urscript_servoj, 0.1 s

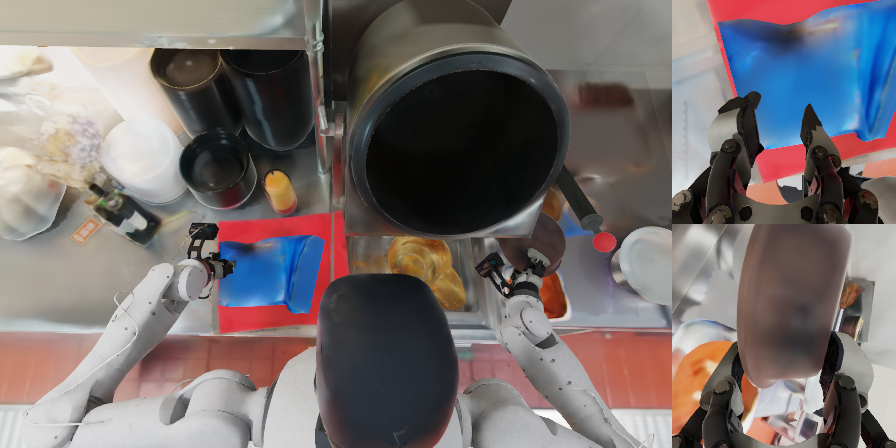R joints -144 -27 124 -135 -91 3 51, 366 -459 159, 79 -35 -51, 37 -39 84, 69. L joints 122 -13 -112 -123 2 20 -49, 349 350 115, 40 -19 -90, -6 -98 18, 34. Camera 74 49 1256, 33 0 -94, 2 -100 1
servoj([-2.5118, -0.4669, 2.1580, -2.3516, -1.5939, 0.0610, 0.8888]) # right
rq_move(110) # right
servoj([2.1375, -0.2277, -1.9610, -2.1467, 0.0335, 0.3496, -0.8502]) # left
rq_move(183) # left

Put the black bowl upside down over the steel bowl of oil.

servoj([-2.3280, -0.1186, 1.7948, -2.2809, -1.6304, 0.4034, 1.1362]) # right
rq_move(124) # right
servoj([2.0872, -0.0822, -1.8549, -2.0677, -0.0893, 0.4099, -0.8260]) # left
rq_move(196) # left
